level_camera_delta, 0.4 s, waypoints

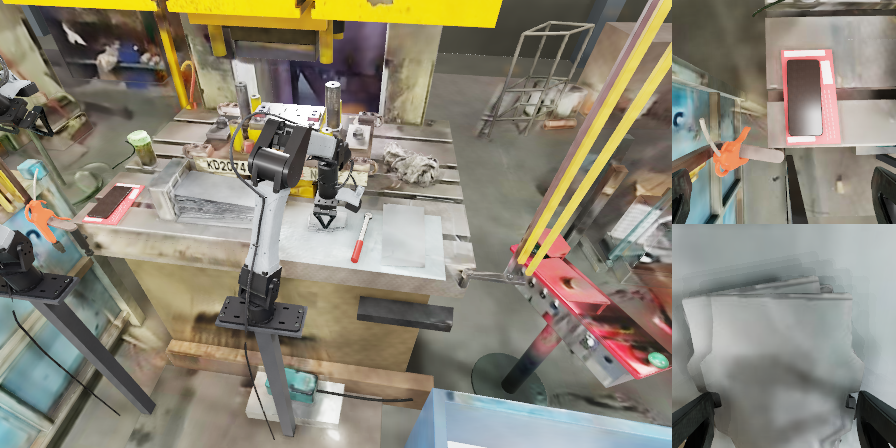R -17 735 812, -1 100 0, -15 0 -99, 77. L -793 470 843, 7 90 42, 99 -1 -15, 98. Camera 770, 1 69 73, 100 -1 0

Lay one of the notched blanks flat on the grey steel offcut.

R508461493502498499482
